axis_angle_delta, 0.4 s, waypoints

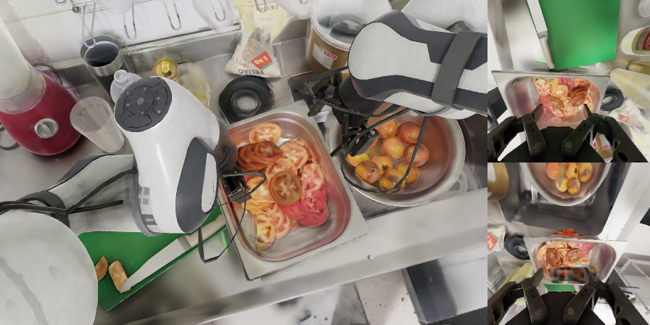R 464 -167 188, -7 38 -92, -99 -17 1, 88. L 447 9 164, 6 -29 -96, 99 17 1, 88. Camera 202 58 870, 34 -9 -94, -25 -97 0

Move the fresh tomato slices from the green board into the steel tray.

right position: 0.3 0.3 -0.2; rotation: 0.93 0.01 0.36 0.6
left position: 0.0 -0.3 -0.1; rotation: -0.84 0.52 0.16 0.7; gripper: 8.8
